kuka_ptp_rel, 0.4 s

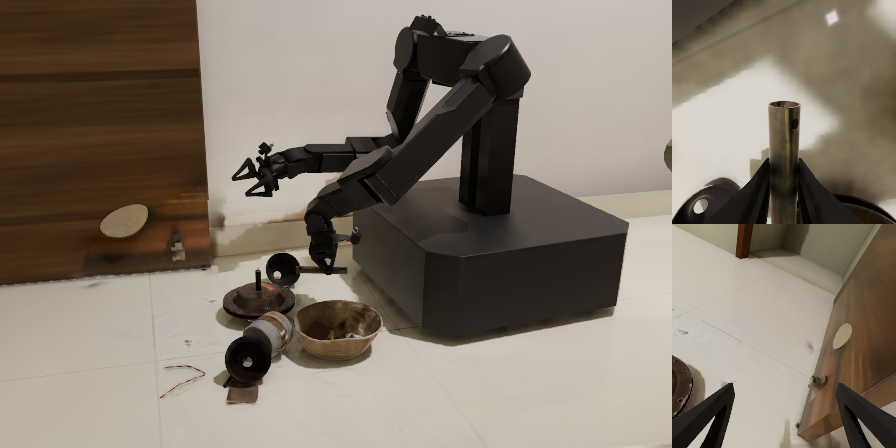R joints -7 20 3 -89 -2 14 18, 516 -275 294, 95 15 -28, 24 -91 33, 79. L joints 52 -7 -103 68 -86 -36 57, 348 -17 113, -21 -6 -98, 43 89 -15, 19. Camera 960 1679 902, -33 -88 -34, -94 35 0

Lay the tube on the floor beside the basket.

R: GRIP(79.8)
L: PTP_REL {A1 -5.51, A2 11.81, A3 -1.88, A4 -25.24, A5 -0.75, A6 15.20, A7 -0.65}
L: GRIP(4.4)
